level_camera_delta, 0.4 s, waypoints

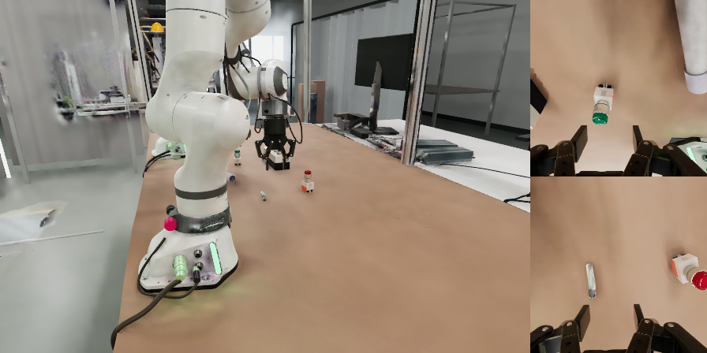R 35 348 1091, 3 98 -20, 99 0 16, 56. L -144 348 1430, -10 80 59, -97 6 -24, 58. Camera 454, 0 33 94, 100 1 0

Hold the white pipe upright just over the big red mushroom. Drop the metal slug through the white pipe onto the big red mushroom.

R460535486489501498499 L488503474478488490501
